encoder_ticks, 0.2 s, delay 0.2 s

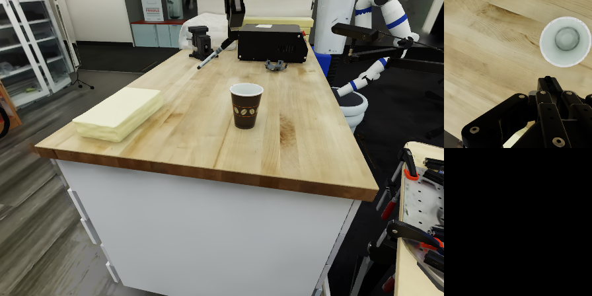R joints 16 5 2 -107 -22 116 -14, 604 112 242, 18 -30 -94, -61 71 -34, 10. Camera 290 626 333, 46 -68 -57, -83 -56 -1
2231,2106,2067,834,1800,3364,1887,10

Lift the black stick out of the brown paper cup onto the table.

2253,2125,2068,836,1754,3397,2126,0
